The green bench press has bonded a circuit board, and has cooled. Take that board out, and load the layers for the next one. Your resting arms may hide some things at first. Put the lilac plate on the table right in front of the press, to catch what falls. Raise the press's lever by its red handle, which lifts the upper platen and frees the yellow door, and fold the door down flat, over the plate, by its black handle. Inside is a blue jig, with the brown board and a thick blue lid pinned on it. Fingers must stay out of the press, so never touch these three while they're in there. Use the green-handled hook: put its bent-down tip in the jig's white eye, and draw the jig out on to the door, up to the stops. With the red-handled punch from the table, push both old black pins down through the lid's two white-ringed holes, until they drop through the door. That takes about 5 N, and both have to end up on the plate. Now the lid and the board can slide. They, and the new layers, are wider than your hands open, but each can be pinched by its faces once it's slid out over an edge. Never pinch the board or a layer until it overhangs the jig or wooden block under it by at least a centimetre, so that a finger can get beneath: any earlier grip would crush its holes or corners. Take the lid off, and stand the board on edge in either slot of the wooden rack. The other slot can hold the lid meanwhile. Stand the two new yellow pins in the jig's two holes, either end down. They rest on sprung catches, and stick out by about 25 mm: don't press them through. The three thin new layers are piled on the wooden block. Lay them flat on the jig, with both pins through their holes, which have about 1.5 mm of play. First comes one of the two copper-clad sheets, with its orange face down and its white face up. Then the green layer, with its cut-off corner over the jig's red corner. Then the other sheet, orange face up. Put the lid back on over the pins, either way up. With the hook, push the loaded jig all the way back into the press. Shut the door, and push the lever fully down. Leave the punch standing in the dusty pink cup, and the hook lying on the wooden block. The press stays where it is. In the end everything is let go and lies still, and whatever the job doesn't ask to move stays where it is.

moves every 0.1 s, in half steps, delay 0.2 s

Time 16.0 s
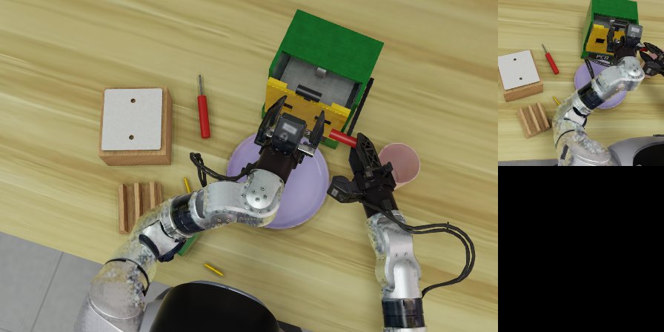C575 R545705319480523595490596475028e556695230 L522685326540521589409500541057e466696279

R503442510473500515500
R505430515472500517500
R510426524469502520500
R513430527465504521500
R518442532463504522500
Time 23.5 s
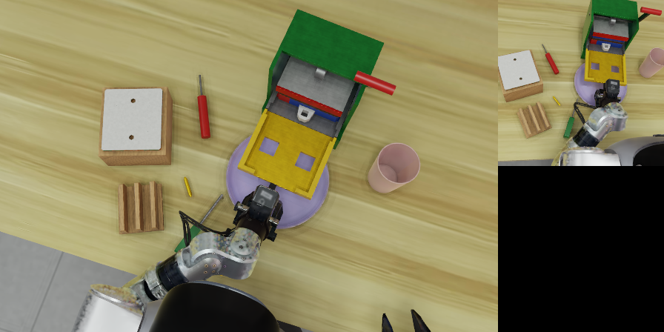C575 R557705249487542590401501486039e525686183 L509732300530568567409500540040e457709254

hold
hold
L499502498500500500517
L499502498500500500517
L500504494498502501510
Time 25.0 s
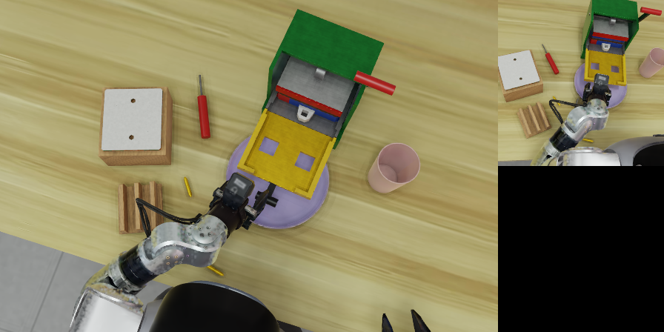C575 R557705249487542590401501486039e525686183 L502722304549558565416511553047e443706256

L465452515505518467500
L462452514507514469492
L460452512510512470494
L449456505513508469500
L439458500518504469500
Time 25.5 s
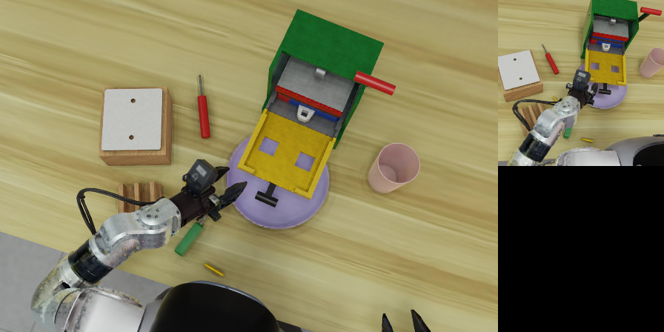C575 R557705249487542590401501486039e525686183 L495714305571544555431529566039e428698253

L436468484524494476500
L437476473530486482500
L448496460531478492500
L456508453532476503500
L477508467523486506500
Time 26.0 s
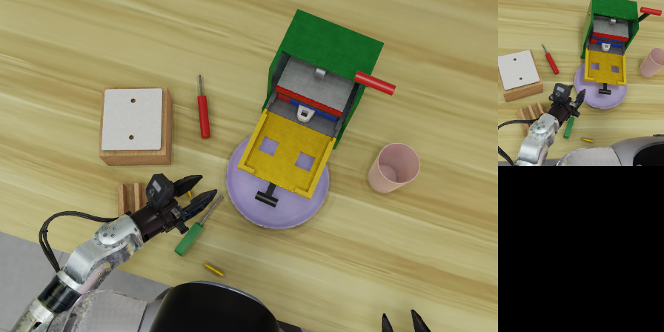C575 R557705249487542590401501486039e525686183 L482711300576524561435536567037e423693236

L482524464516488512500
L482540455514486517500
L481540458509486516500
L485546459508490519500
L484556457505492522500
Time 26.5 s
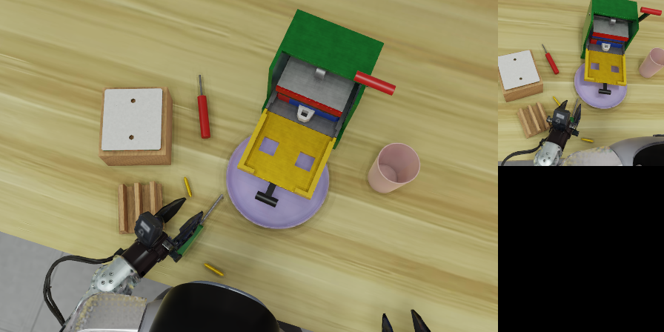C575 R557705249487542590401501486039e525686183 L477716292565518574424523561037e429690219

L482568449501490525500
L488550462501494518500
L488544468499498517500
L487544471495500516500
L485544471494500514500
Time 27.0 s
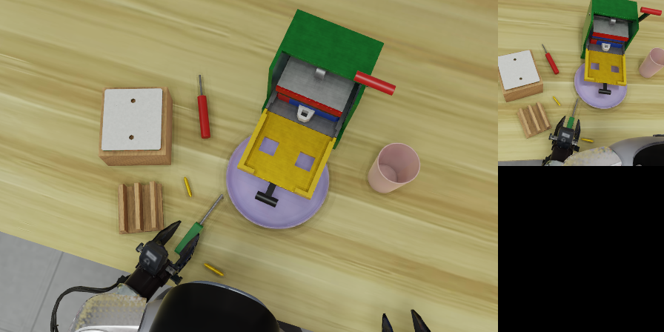C575 R557705249487542590401501486039e525686183 L474726284557523579418510557037e434689214

L486538475493500513500
L489532478495500510500
L492526481494500508500
L492524481494500508500
L491522484495502506500
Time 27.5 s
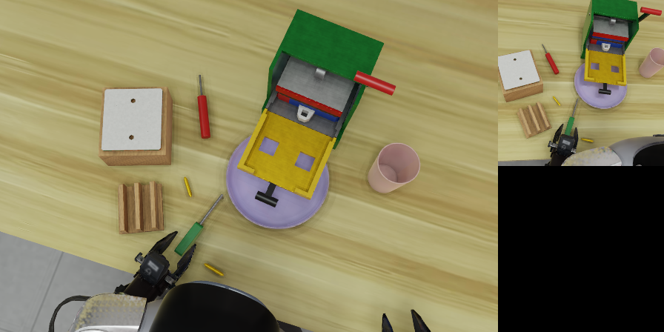C575 R557705249487542590401501486039e525686183 L472733280555530578418503557037e435690213

L491522484495500506500
L491522484495500506500
L493518485495500506500
L494512487
L496508489
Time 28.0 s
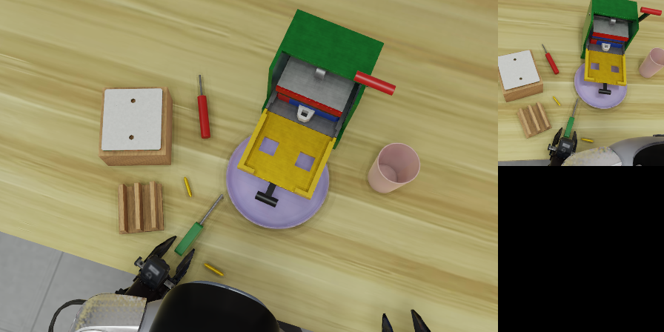C575 R557705249487542590401501486039e525686183 L471736279554532578418501557037e436690213

L497506490
L495506491
L495506491
L495504491
L498504494
L499502496
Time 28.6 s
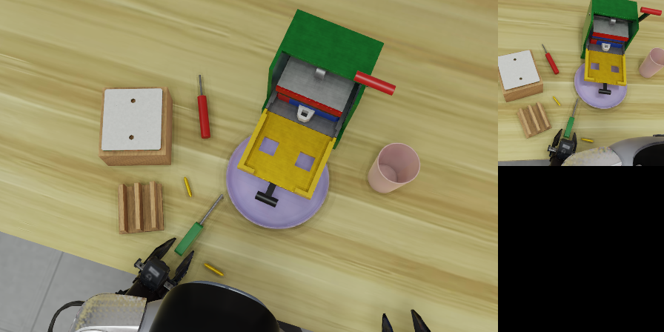C575 R557705249487542590401501486039e525686183 L471737278554533577418500557037e436690213

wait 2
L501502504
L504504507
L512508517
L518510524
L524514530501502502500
